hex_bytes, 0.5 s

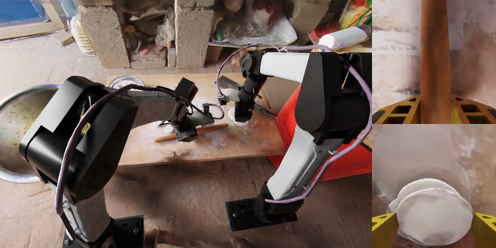R 246 560 392, 1 100 0, 14 0 99, 68. L 55 572 295, 40 91 10, 27 -1 -96, 23. Camera 587, 6 86 50, 100 -6 0

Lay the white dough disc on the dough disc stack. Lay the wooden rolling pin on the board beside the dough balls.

7FD8038048008008004997F8803806800800800D2B
